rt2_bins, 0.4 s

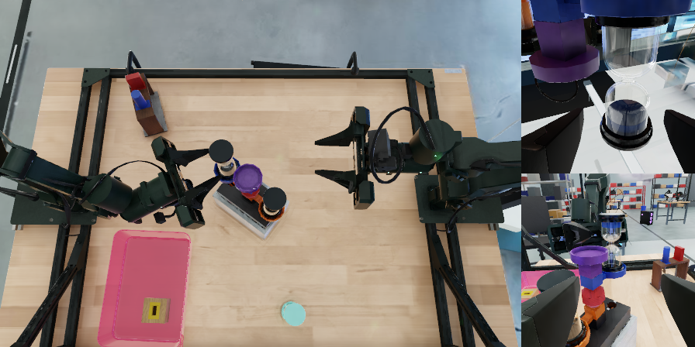R 16 -119 281, 4 100 -7, 100 -4 0, 54. L 6 91 270, 39 -88 26, 92 40 -1, 55. Camera -226 -8 932, 31 0 -95, 0 -100 -1

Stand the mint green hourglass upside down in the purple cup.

0 128 128 128 128 128 128 79 126 133 127 128 128 128 79
